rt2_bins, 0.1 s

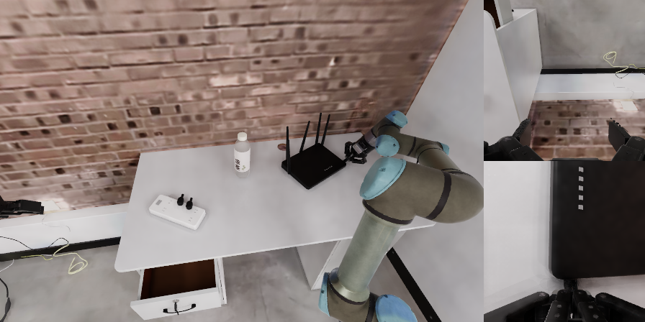R 646 -654 14, 27 28 -92, 84 40 37, 1. L 376 529 241, 48 -2 -88, 2 100 -1, 88. Camera -117 -16 817, 72 -12 -69, -16 -99 0

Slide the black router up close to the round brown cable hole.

0 127 129 128 128 128 126 255 128 128 128 128 128 128 0
